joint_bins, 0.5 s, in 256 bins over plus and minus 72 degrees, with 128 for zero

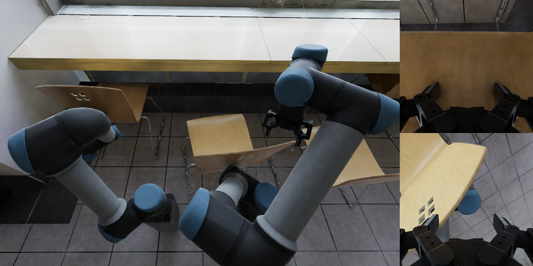R joints -216 -128 95 -44 -103 -1, 133 -249 154, -31 -5 -95, -51 -83 21, 85. L joints -141 -62 121 -202 -124 204, 489 640 -149, 86 -3 -50, 3 100 0, 85. Camera -192 48 684, 55 -1 -83, 0 -100 1

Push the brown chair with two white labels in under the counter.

128 128 128 128 128 128 255 119 133 115 133 136 121 255
